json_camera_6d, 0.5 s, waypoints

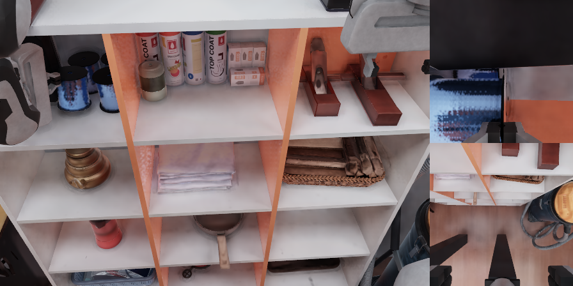R 283 -115 552, 1 73 68, 100 -6 5, 78. L -398 -158 905, 48 -42 77, 12 -84 -53, 3. Camera 907, -1 -74 -67
{"right": {"position": [0.283, -0.115, 0.552], "rotation": [-0.072, -0.681, 0.729, 0.997, -0.056, 0.046], "gripper": 0.078}, "left": {"position": [-0.398, -0.158, 0.905], "rotation": [-0.870, -0.345, 0.352, 0.117, -0.838, -0.532], "gripper": 0.003}}

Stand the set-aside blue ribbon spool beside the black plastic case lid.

{"right": {"position": [0.283, -0.115, 0.552], "rotation": [-0.072, -0.681, 0.729, 0.997, -0.056, 0.046], "gripper": 0.078}, "left": {"position": [-0.396, -0.150, 0.924], "rotation": [-0.852, -0.348, 0.390, 0.124, -0.859, -0.496], "gripper": 0.000}}
